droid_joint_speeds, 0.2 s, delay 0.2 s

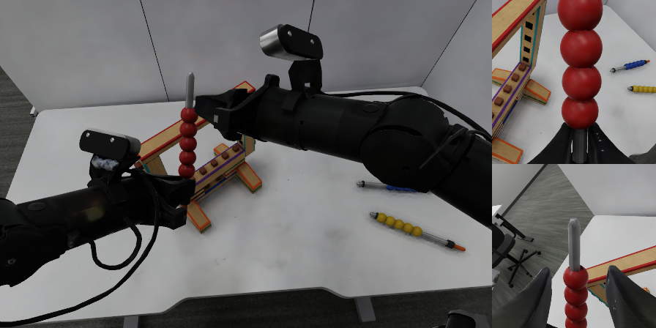R joints 50 79 -78 10 24 25, 272 34 418, 56 77 -30, 55 -62 -56, 37. L joints -37 57 -52 -10 36 -7, 218 92 313, 53 -62 -58, -56 -77 30, 10. Camera -3 8 704, 54 -2 -84, -5 -100 -1

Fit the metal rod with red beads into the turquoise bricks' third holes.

[0.00, 0.00, 0.00, 0.00, 0.00, 0.00, 0.62, 0.01, -0.01, 0.00, -0.01, 0.01, -0.01, 1.00]
